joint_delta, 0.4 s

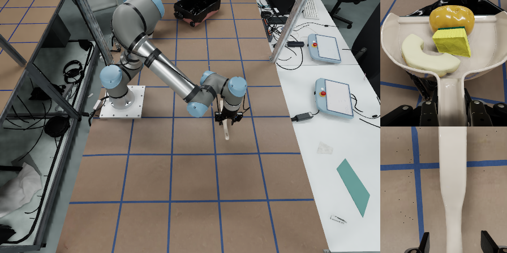R joints 60 -63 94 -122 -89 -119, 612 -576 89, 0 0 -100, 100 -2 0, 64. L joints -26 -124 -66 -114 66 153, 461 783 206, 12 -62 -77, -98 -19 -1, 30. Camera 420 -1092 1007, 0 48 -88, 100 0 -1

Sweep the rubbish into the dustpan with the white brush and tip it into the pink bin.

R499456454591500499515 L508490518494506503470
